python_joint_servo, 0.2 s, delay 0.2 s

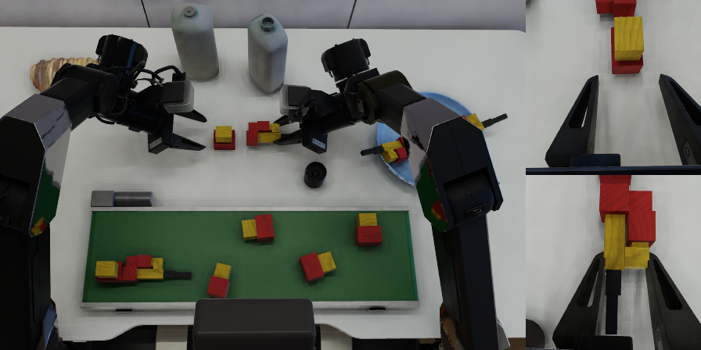R joints 21 139 -99 29 44 -60, 399 -44 26, -1 76 -65, 100 2 2, 31. L joints -16 131 -93 35 -48 67, 388 101 46, 0 -77 -64, -100 0 0, 51. Camera 1 2 865, 35 -2 -94, 0 -100 2
right.servo_j([0.360, 2.421, -1.721, 0.502, 0.772, -1.041])
right.gripper.move(0.031)
left.servo_j([-0.287, 2.288, -1.627, 0.614, -0.837, 1.165])
left.gripper.move(0.051)

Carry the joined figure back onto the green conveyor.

right.servo_j([0.387, 2.422, -1.676, 0.421, 0.758, -0.989])
right.gripper.move(0.000)
left.servo_j([-0.334, 2.313, -1.605, 0.515, -0.821, 1.100])
left.gripper.move(0.052)
